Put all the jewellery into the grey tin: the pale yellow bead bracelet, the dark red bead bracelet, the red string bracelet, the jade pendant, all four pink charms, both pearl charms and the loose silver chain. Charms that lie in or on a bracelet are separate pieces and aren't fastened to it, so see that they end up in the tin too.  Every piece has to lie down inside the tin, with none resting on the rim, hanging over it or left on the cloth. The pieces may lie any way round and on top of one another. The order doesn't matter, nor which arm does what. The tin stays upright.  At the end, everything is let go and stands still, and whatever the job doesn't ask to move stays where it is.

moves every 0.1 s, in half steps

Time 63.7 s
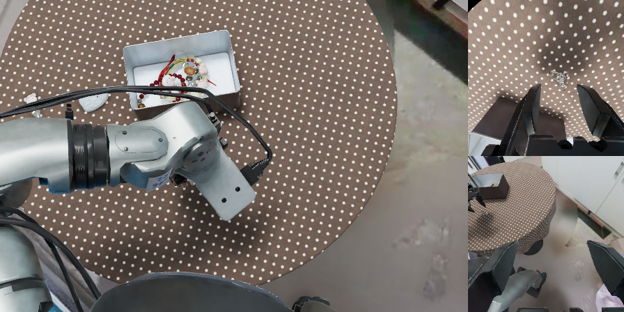C575 R574634253479554581598510519082e564629192 L490671289505600499420504441043e449611276

L499506496
L499506496
L499506496
L501504497
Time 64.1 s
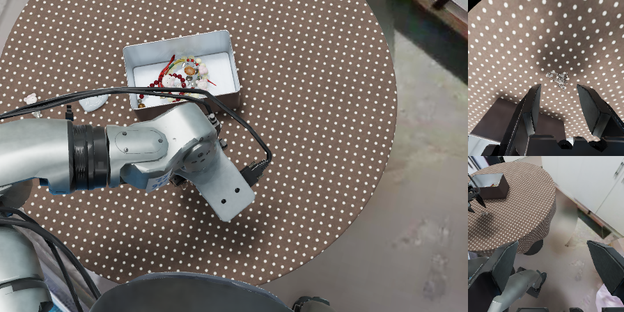C575 R574634253479554581598510519082e564629192 L490672289505600499419503441043e449612276

hold
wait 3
L500512500
L498526501
L498532501
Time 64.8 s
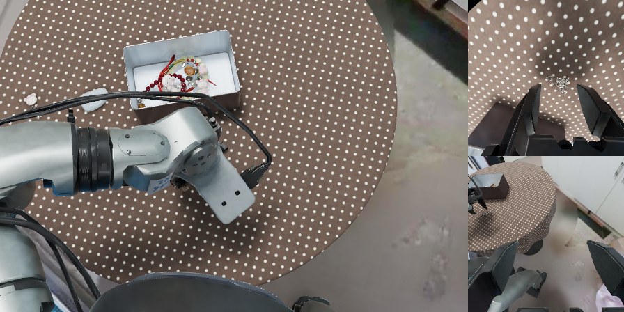C575 R574634253479554581598510519082e564629192 L490675288506600498419503441043e449613276

L497530502
L498522501
L498518501
L500510500
